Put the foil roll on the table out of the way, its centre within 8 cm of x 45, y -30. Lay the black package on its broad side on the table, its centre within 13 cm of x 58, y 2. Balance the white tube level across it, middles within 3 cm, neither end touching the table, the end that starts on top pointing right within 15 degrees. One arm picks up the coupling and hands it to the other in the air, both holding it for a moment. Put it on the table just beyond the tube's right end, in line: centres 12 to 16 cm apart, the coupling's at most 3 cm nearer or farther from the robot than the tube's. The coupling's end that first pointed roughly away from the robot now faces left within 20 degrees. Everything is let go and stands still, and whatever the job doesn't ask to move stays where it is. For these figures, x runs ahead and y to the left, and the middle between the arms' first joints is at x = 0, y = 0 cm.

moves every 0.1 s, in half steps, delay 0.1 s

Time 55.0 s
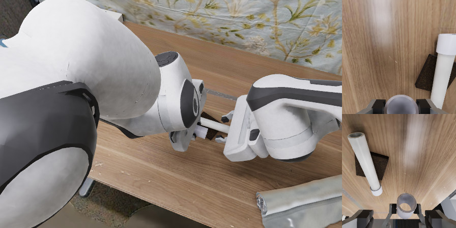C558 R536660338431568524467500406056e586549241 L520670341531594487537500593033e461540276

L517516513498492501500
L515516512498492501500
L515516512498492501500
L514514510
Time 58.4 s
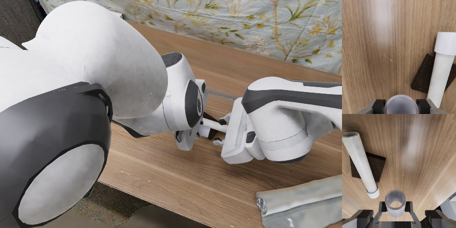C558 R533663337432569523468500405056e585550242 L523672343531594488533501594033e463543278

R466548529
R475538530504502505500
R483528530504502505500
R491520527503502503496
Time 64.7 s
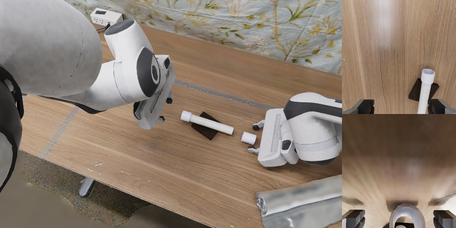C558 R568690346431568525466500406074e597573250 L498655351532594488534501594059e449533271

R501494497
R501496496
R501496496
R499496496
R499496496
R499496496
R499496496
R499496496
R499496496
R499496496
R499496496
R499496496
R499498496
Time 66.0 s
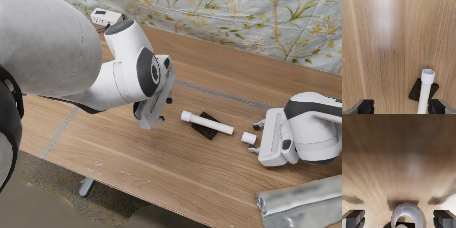C558 R568690346431568525466500406074e597573250 L498655351532594488534501594059e449533271

hold
hold
hold
hold
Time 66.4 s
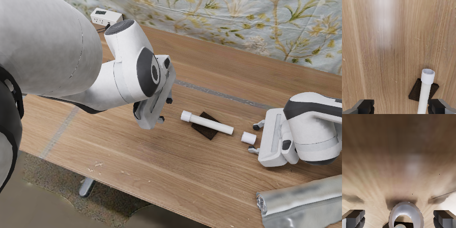C558 R568690346432569525466500406074e597572250 L498655351532594488534501594059e449533271

R504492501
R506484500
R509464497
R513446495
R518418491
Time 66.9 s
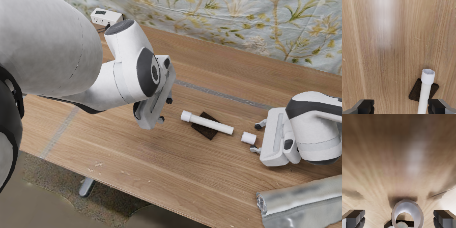C558 R569688346432569526466501406074e597571249 L498656351532594488534501594059e449533271

R522398486
R524390483
R522390479495498504500
R514412480495498504500
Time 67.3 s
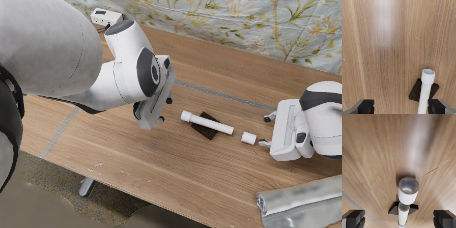C558 R574675346432569527466503406074e596563244 L498656351532594488534501594059e449533271

R507434483493498505500
R499462485493500505500
R495480491493500505500
R492492495496500506500
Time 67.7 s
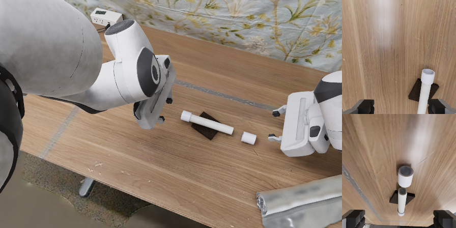C558 R576665344433569526466503406074e593555240 L498656351532594488534501594059e449533271

R492496496496500506500
R493496498496500506500
R496494499496500506500
R496494499
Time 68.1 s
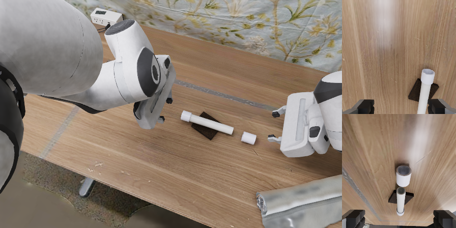C558 R576665343432569526466502406074e593555240 L498656351532594488534501594059e449533271

R498494501
R501494504
R502496506
R502496506
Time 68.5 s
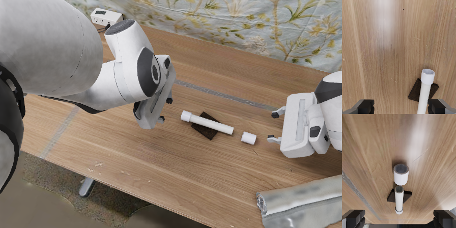C558 R575665343431568525466500406074e593555240 L498656351532594488534501594059e449533271

R501498504
hold
hold
hold
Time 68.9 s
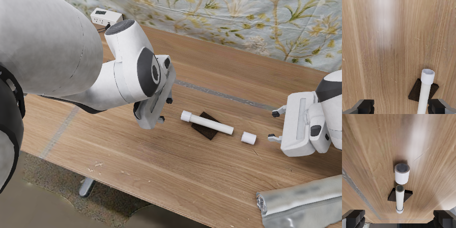C558 R575664343431568525466500406074e593555240 L498656351532594488534501594059e449533271

hold
hold
hold
hold
